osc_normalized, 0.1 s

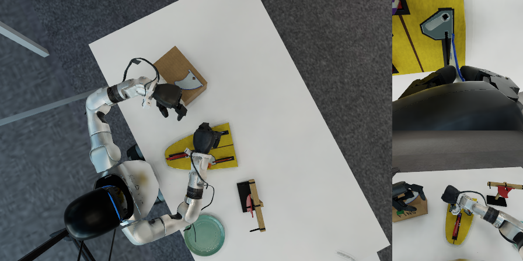R 372 65 92, 49 6 -87, 17 97 16, 2, tips -20 77 118, -20 95 119, -53 48 55. L 256 180 201, -27 -68 -68, 71 -62 34, 40, tips 27 56 122, 30 113 119, 58 47 55. Camera 298 64 1049, 2 4 -100, 92 -40 0

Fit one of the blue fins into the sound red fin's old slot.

[-0.001, -0.005, -0.008, 0.000, 0.000, 0.000, 1.00, 0.000, 0.000, 0.000, 0.000, 0.000, 0.000, 0.000, 0.000, 0.000, 0.000, 0.000, 0.000, 0.000, 0.000, 0.000, 0.04, 0.000, 0.000, 0.000, 0.000, 0.000, 0.000, 0.000, 0.000, 0.000]
